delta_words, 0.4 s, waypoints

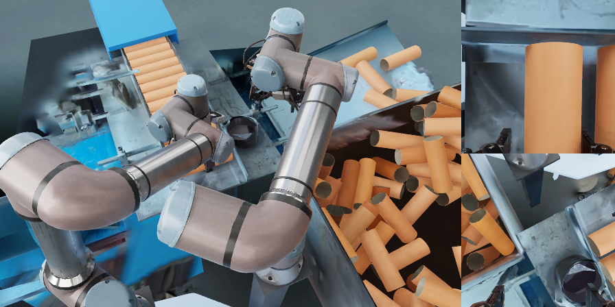R 129 911 747, 0 100 0, -100 0 9, 87. L -82 1106 688, 7 98 -16, -39 18 90, 73. Camera 1390, 0 84 55, 100 0 0

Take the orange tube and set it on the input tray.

R right 0 open 1 L left 8 up 104 away 17 tipaway 0
